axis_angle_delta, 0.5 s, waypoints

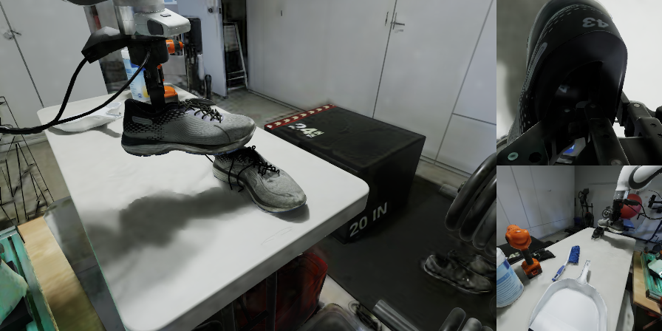R 419 -22 192, 2 5 -100, 44 90 5, 19. Camera 145 -606 436, 57 63 -53, 73 -68 -3

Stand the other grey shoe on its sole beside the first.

position: 1.0 -6.1 -1.7; rotation: 0.02 -0.04 -1.00 34.9; gripper: 0.0
